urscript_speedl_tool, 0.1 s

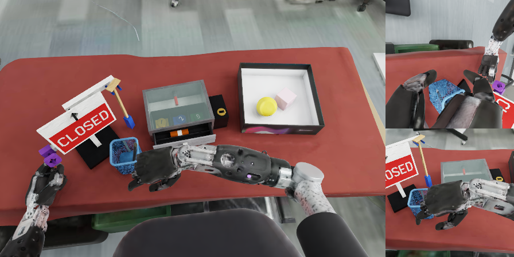R -131 624 158, -58 80 -16, -79 -60 -12, 46, tips 19 5 142, 22 74 146, 4 36 88, -12 31 84, -31 31 83. L -376 663 234, 57 -51 64, -67 15 72, 2, tips 14 30 138, 12 57 142, 15 37 84, 30 31 80, 47 27 75. Camera 766, -1 89 46, 100 1 0

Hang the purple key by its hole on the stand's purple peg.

speedl(in_tool([0.000, 0.000, 0.000, 0.00, 0.00, 0.00]), a=5) # right
rq_move(121) # right
set_thumb([0.000, 0.000, 0.000]) # right
set_index([0.000, 0.000, 0.000]) # right
set_middle([0.000, 0.000, 0.000]) # right
set_ring([0.000, 0.000, 0.000]) # right
set_little([0.000, 0.000, 0.000]) # right
speedl(in_tool([0.000, 0.000, 0.000, 0.00, 0.00, 0.00]), a=5) # left
rq_move(255) # left
set_thumb([0.000, 0.000, 0.000]) # left
set_index([0.000, 0.000, 0.000]) # left
set_middle([0.000, 0.000, 0.000]) # left
set_ring([0.000, 0.000, 0.000]) # left
set_little([0.000, 0.000, 0.000]) # left
